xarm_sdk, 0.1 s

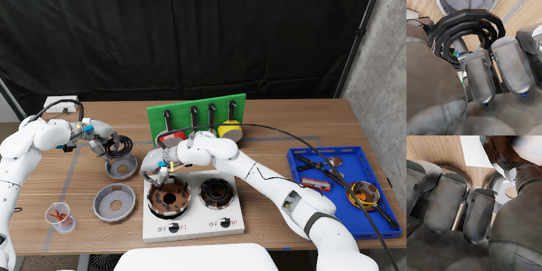R 496 153 103, -1 1 -100, -68 -73 0, 4, tips -56 -156 227, -53 -167 227, -30 -144 134, -9 -147 130, 10 -154 122. L 571 292 175, -12 -1 -99, 97 -20 -12, 27, tips -61 150 223, -60 188 225, -30 153 127, -9 155 123, 10 161 115. Camera -88 3 1013, 66 -3 -75, -4 -100 0
right.set_servo_cartesian([496.0, 152.5, 102.7, 179.9, 0.8, -42.9])
right.set_gripper_position(37)
right.move_thumb(-55.8, -156.4, 227.0)
right.move_index(-53.3, -166.8, 227.3)
right.move_middle(-29.9, -144.4, 133.8)
right.move_ring(-9.0, -146.6, 130.4)
right.move_little(10.0, -153.6, 122.4)
left.set_servo_cartesian([571.0, 291.6, 175.2, -173.3, 1.7, 78.6])
left.set_gripper_position(239)
left.move_thumb(-60.5, 150.4, 223.4)
left.move_index(-60.5, 187.9, 224.8)
left.move_middle(-30.0, 153.3, 127.4)
left.move_ring(-9.1, 155.0, 123.5)
left.move_little(10.2, 160.8, 115.3)

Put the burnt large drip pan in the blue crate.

right.set_servo_cartesian([497.4, 107.4, 137.7, 180.4, 3.5, -47.3])
right.set_gripper_position(0)
right.move_index(-53.3, -166.9, 227.4)
right.move_middle(-29.8, -144.3, 134.0)
left.set_servo_cartesian([571.0, 291.4, 175.0, -173.3, 1.7, 78.7])
left.set_gripper_position(0)
left.move_thumb(-60.6, 150.3, 223.5)
left.move_ring(-9.0, 155.0, 123.6)
